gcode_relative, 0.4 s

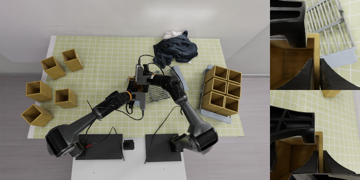R 338 -50 263, 41 59 -70, 87 -3 49, 6. L 268 -53 223, 43 -44 -79, -87 3 -49, 6. Camera 3 0 982, 35 -5 -94, -4 -100 4

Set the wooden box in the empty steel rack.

T1 G91 G1 X0.2 Y0.0 Z0.4 A0.0 B0.0 C0.0 S0.0
T2 G91 G1 X0.2 Y0.3 Z1.1 A-0.2 B-0.2 C-0.1 S30.0
